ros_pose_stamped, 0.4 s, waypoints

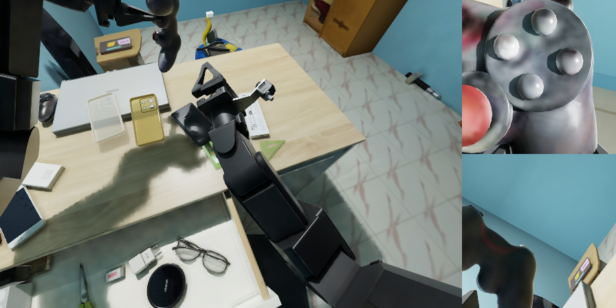R 556 61 172, 96 24 15, 24 -44 -86, 71. L 625 171 281, 14 -94 -32, 16 -30 94, 39. Base. Camera 220 26 423, 50 0 -87, 1 -100 0
right_pose: {position: {x: 0.5562, y: 0.0607, z: 0.1720}, orientation: {x: -0.598, y: 0.260, z: -0.602, w: 0.461}}
right_gripper: {position: 0.0706}
left_pose: {position: {x: 0.6248, y: 0.1707, z: 0.2811}, orientation: {x: 0.806, y: 0.109, z: 0.011, w: 0.582}}
left_gripper: {position: 0.0391}
base: {forward: 0.0000, left: 0.0000, turn_left: 0.000}

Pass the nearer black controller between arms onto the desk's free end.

right_pose: {position: {x: 0.5623, y: 0.0715, z: 0.1667}, orientation: {x: -0.564, y: 0.307, z: -0.600, w: 0.477}}
right_gripper: {position: 0.0719}
left_pose: {position: {x: 0.6372, y: 0.1467, z: 0.2849}, orientation: {x: 0.775, y: 0.117, z: -0.031, w: 0.621}}
left_gripper: {position: 0.0076}
